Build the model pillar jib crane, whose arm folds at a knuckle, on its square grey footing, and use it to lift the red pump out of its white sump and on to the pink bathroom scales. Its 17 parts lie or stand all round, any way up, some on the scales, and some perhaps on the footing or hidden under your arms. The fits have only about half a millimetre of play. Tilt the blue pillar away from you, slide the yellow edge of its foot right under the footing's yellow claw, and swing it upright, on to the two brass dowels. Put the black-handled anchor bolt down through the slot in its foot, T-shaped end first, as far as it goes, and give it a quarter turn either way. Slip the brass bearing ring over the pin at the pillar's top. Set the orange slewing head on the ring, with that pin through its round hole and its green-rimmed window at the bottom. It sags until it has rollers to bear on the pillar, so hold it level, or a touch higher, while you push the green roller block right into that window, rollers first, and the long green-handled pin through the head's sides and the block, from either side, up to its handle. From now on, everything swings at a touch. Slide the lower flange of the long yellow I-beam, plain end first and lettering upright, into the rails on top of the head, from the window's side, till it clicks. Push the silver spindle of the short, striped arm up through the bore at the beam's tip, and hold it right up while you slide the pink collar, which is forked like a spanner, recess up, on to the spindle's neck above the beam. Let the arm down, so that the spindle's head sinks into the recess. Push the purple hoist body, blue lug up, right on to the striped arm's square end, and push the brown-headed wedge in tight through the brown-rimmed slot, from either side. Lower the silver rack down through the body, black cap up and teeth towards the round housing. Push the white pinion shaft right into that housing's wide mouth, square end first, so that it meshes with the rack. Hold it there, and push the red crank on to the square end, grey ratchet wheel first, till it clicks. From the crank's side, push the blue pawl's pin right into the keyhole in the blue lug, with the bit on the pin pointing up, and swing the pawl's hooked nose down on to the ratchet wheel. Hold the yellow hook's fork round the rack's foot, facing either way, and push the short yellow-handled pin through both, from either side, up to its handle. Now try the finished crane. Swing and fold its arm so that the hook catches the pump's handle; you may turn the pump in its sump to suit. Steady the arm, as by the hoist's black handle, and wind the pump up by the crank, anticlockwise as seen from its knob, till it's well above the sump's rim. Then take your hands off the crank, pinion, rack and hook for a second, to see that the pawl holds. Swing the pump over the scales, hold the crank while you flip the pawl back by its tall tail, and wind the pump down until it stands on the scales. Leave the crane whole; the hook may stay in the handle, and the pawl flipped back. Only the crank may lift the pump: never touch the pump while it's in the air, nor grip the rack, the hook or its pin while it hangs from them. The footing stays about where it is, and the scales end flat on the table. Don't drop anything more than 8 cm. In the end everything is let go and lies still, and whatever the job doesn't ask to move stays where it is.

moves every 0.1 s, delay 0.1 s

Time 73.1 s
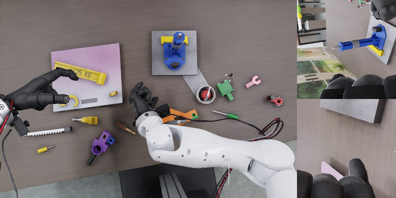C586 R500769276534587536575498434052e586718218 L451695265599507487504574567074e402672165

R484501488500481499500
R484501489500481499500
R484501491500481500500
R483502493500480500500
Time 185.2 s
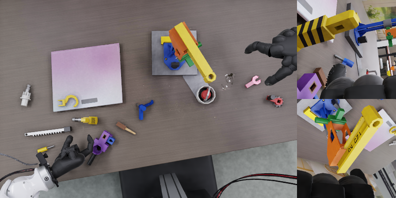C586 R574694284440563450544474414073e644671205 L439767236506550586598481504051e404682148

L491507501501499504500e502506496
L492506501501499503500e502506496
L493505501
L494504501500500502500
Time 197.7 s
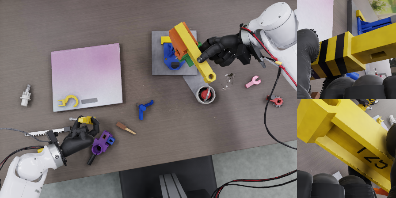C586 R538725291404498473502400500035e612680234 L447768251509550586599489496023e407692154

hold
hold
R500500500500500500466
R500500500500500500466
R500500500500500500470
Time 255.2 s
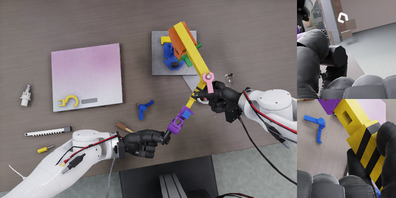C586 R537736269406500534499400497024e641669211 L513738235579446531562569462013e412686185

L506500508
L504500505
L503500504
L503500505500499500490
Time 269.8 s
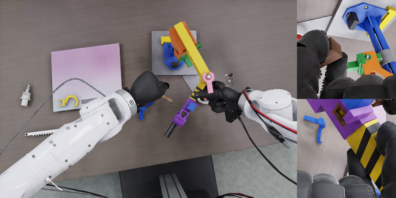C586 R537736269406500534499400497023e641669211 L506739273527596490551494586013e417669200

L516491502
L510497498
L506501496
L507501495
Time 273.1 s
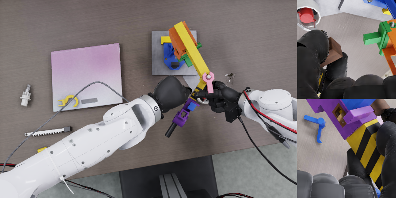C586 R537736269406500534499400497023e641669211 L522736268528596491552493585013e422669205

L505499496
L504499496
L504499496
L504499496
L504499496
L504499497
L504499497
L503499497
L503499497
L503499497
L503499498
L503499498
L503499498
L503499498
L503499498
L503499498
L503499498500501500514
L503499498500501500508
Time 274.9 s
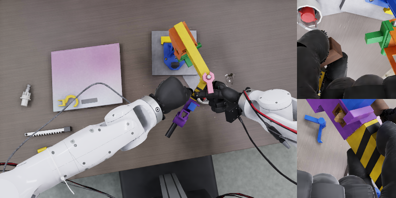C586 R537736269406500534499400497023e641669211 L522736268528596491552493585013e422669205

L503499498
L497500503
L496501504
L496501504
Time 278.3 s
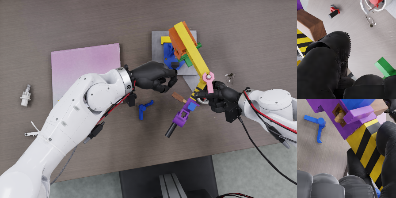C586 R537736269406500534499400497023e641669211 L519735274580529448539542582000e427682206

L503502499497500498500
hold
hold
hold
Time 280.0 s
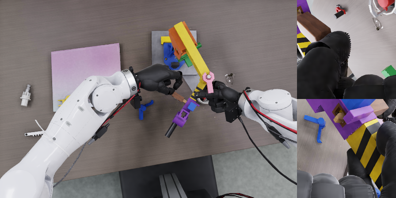C586 R537736269406500534499400497023e641669211 L523735273581525447539543581000e428684206

L495500503
L497500503
L498499501
L501499499
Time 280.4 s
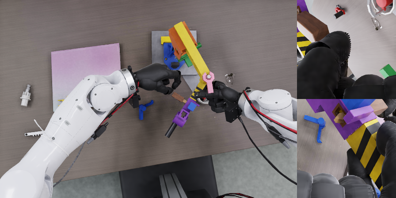C586 R537736269406500534499400497023e641669211 L522735273581525447539543581000e428684206

L503499498
L503500498
L502501499
L503501499
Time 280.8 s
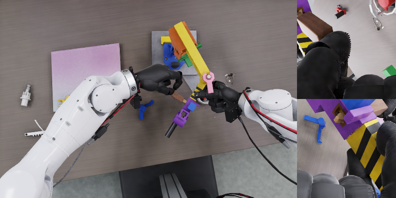C586 R537736269406500534499400497023e641669211 L523735273581525447539543581000e428684206

L503500498
L503500498
L502500498
L502500498
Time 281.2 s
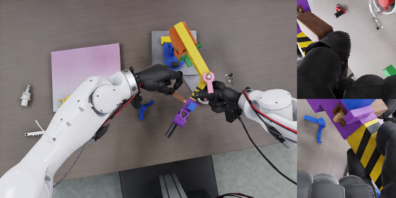C586 R537736269406500534499400497023e641669211 L524735273581526448539543581000e427683206

L502500498
L502500498
L502500498
L502500498
L501500498
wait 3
L490500504
L479501508501500502500
L468505504503498508500
L461507498506497513500
L468505494505498512500
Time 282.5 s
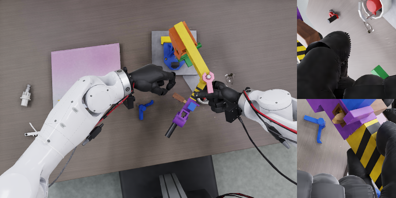C586 R537736269406500534499400497023e641669211 L516736272579533448537544582000e424681204

L470505493505498512514
L467508492506497513512
L469507493505497511509
L470507492505498511514
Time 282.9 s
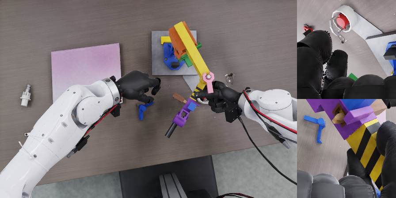C586 R537736269406500534499400497023e641669211 L503740267571552452527543586010e416675197

L467509492506498513513
L469508493505498512506
L470508493505498511514
L467510492506497513514
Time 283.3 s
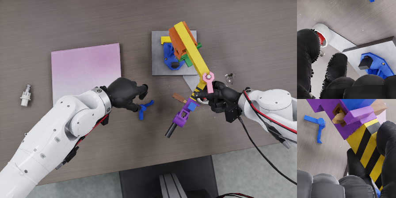C586 R537736269406500534499400497023e641669211 L492744263561567457519540590029e411672190

L469510492506497512507
L470510491505498511514
L467512491506498512513
L469511492505497512506
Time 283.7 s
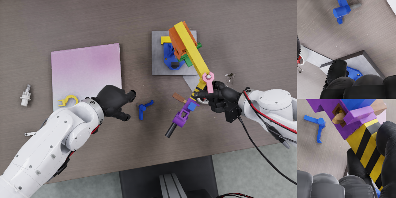C586 R537736269406500534499400497023e641669211 L481749259550578463512536593044e407670183

L470512492505497511500
L468513491506498512500
L469513491505498512500
L470513491505498512500
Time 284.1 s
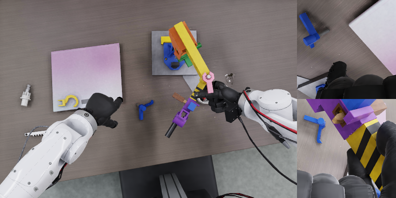C586 R537736269406500534499400497023e641669211 L470754254536589471504530595047e405669176

L468515490505497512500
L469516490505497511500
L469517489505498512500
L468517489505498513500
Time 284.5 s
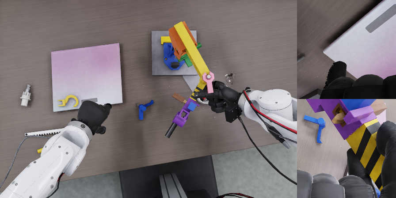C586 R537736269406500534499400497023e641669211 L458760250520596478498522597047e403668171

L469518488505497512500
L469518488505497511500
L468520487504498512500
L468520488504498512500
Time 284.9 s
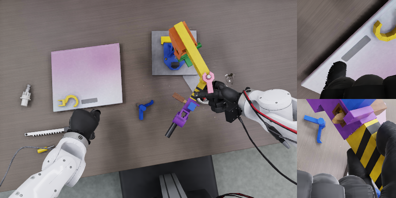C586 R537736269406500534499400497023e641669211 L447767246503599486494514599047e402669166

L469519488504498511500
L470518490504497510500
L474516491503497509500
L479513493503498507500
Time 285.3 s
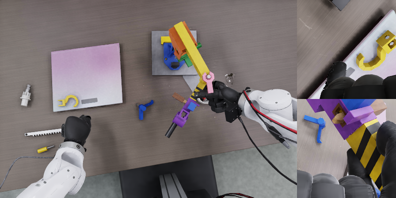C586 R537736269406500534499400497023e641669211 L437774242489599492491507599047e402670165

L484509496502499505500
L486507497501499505500
L487506498502499504500
L487506498502499504500
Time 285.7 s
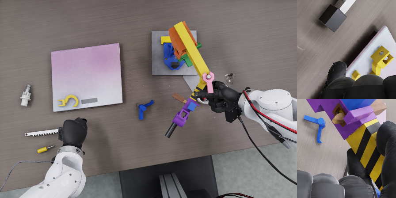C586 R537736269406500534499400497023e641669211 L433777240482598495490503599047e402671165

L487506498501499504500
L489505499501499503500
L488505499501498503500
L488504499502498503500
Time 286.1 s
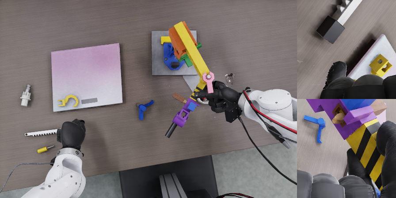C586 R537736269406500534499400497023e641669211 L430779239479598496490502599047e402672166

L491503499501499503500
L493502500
L494500501
L493499501
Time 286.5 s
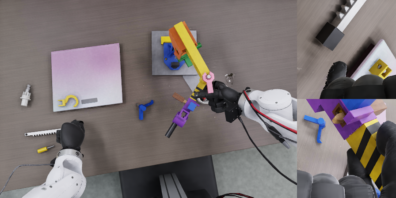C586 R537736269406500534499400497023e641669211 L429780238477597497489501599047e403673166

L494499501
L494500501
L495500502
L497499501
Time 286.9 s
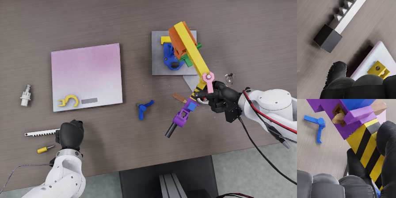C586 R537736269406500534499400497023e641669211 L428780238476597497489501599047e403673166

hold
hold
hold
hold
L499506508501500499482
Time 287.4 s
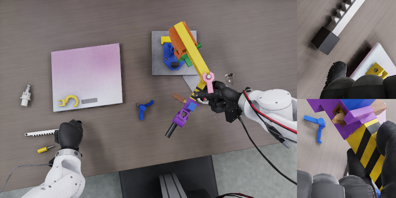C586 R537736269406500534499400497023e641669211 L427780238476597497489500599047e403673167

L498513515501499499482
L495518512500499500493
L495520506
L495517501
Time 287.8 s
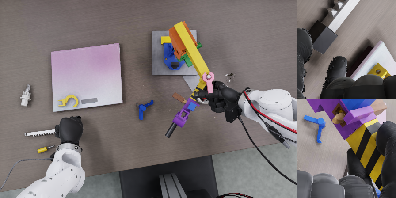C586 R537736269406500534499400497023e641669211 L427785243477597498488499599031e404675171

L497513499
L498508499500500501491
L499506499500500500491
L500504499500500500493
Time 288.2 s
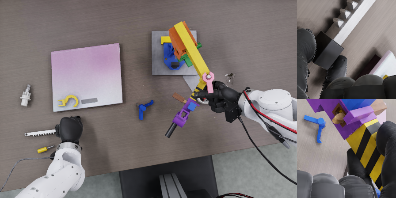C586 R537736269406500534499400497023e641669211 L426789243477597498488499599025e405678173

L500503499
L500502500
hold
hold
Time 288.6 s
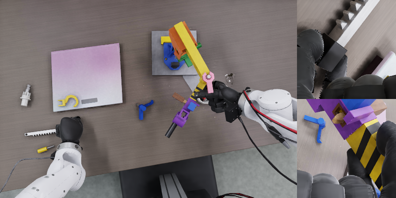C586 R537736269406500534499400497023e641669211 L426790243477597498488499599019e405678173

hold
hold
L500501499500500500482
L500501499500500500482
L500500500500500500487
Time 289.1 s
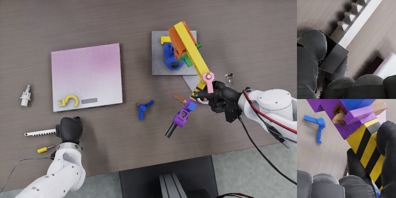C586 R537736269406500534499400497023e641669211 L426790243476597498488499599016e405678173

L500500500500500500487
L500500500500500500487
L500497500
L500494500
L500488500
L500483500
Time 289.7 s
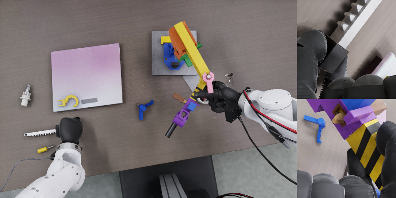C586 R537736269406500534499400497023e641669211 L425789243476597498488499599016e405677172

L501478501
L501475501
L501483502
L500493502
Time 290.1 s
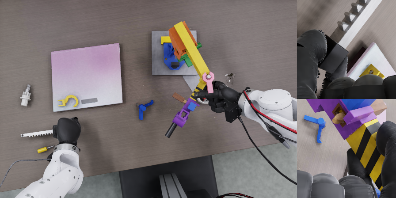C586 R537736269406500534499400497023e641669211 L425781242476597498488499599016e403674168

hold
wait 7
R500500500500500500514
R500500500500500500508
R500500500500500500505
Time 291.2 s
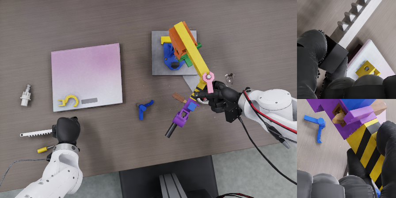C586 R537736269406500534499400497025e641669211 L425780243476597498488499599016e403673168

hold
hold
hold
R500500500500500500525
R500500500500500500525
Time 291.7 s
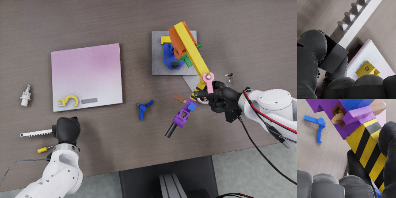C586 R537736269406500534499400497032e641669211 L425780243476597498488499599016e403673168

R500500500500500500511
hold
hold
hold
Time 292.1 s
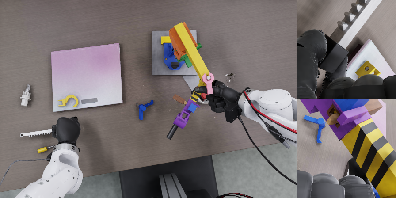C586 R537736269406500534499400497050e641669211 L425780243476597498488499599015e403673167

R509500497 L508491500499501497490
R518500494 L515481501498503494490
R525501490 L520473504499503491490
R528503488 L522470505500503490490
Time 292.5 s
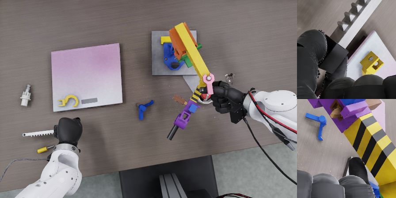C586 R541735268406499534500400496050e643668208 L430776242482598496490502600015e402671165

R529503488 L524470505500504490490
R519502492 L516480505500502493490
R505496487498499500500 L515480505500502493490
R497490479497496500500 L520476503499503491490
